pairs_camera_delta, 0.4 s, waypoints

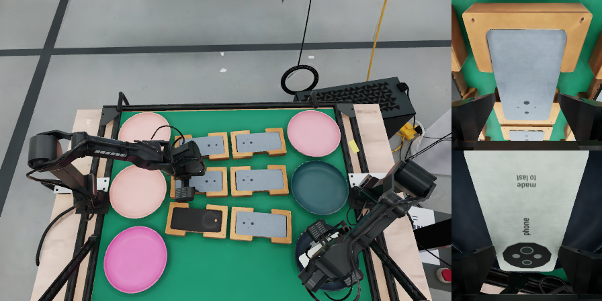R 333 308 891, 36 24 90, -49 -77 41, 73. L -102 101 996, 44 38 81, -3 -90 44, 79. Camera 989, -2 -42 -91

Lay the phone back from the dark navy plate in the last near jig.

R: position x=-11 y=-15 z=-14 rotation rx=-4.8 ry=+2.2 rz=+9.2 grip=-41 | L: position x=+3 y=-5 z=-13 rotation rx=+0.2 ry=+3.0 rz=-1.4 grip=+1
